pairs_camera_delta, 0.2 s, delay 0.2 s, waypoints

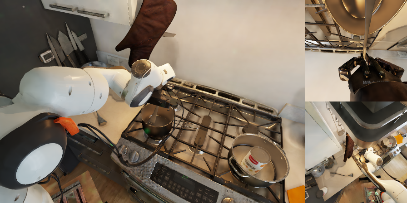R 60 -70 876, 28 12 95, -91 -28 31, 14. Camera 788, -1 -71 -70

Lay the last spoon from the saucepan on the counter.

position x=-51 y=+1 z=-29 rotation rx=-7.8 ry=-5.0 rz=+0.0 grip=-14
